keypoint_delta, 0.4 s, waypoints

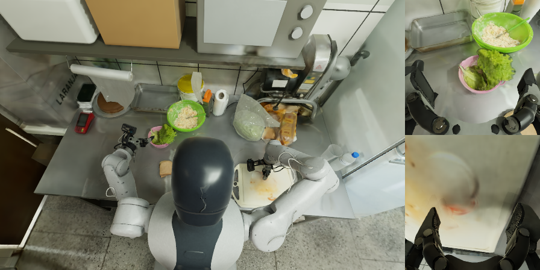R 402 1148 420, 0 99 -12, 7 12 99, 103. L -319 912 563, 33 26 91, 94 2 -35, 121. Camera 1167, 1 86 51, 100 -1 0

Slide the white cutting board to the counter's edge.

R497500438498498503498500494
